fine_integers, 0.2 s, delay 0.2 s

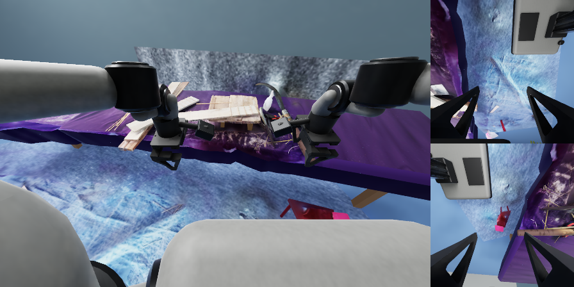R 356 -184 175, 1 -1 -100, 100 -1 1, 89. L 347 177 173, 0 -1 -100, -100 2 0, 90. Base. Camera 64 62 504, 70 1 -71, 0 -100 -1
35577,-18426,17489,22197,21997,-60,8897,34698,17741,17315,22015,-22379,85,8970,0,0,0

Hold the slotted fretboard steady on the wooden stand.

35570,-18412,17471,22181,21999,-34,8897,34701,17736,17315,22007,-22395,96,8941,1961,-450,0
